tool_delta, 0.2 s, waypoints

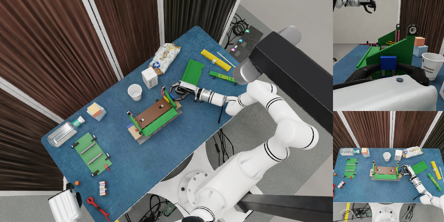R 30 1080 456, -79 1 -61, -61 -1 79, 28, tips -9 75 129, -9 126 135, -15 88 81, -33 87 76, -52 92 73. L -347 924 3, -8 85 51, -45 -49 74, 20, tips -7 76 136, -5 120 143, 6 89 89, 23 90 84, 42 97 82. Camera 1201, 0 94 33, 100 0 0

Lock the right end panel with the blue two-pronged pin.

R499502498500501501472t500500500i500501500 L500500500500500500506t500500500i500500500m500500500l500500500
